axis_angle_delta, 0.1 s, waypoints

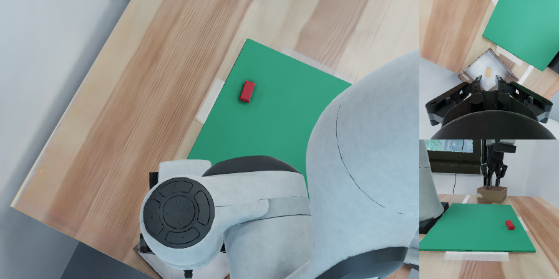R 247 210 83, -1 -1 -100, -88 -47 2, 35. Camera 181 292 1077, 11 -23 -97, -90 -44 0

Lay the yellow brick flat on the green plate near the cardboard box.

position: 0.0 0.0 -3.0; rotation: 0.09 0.11 -0.99 0.9; gripper: 3.5
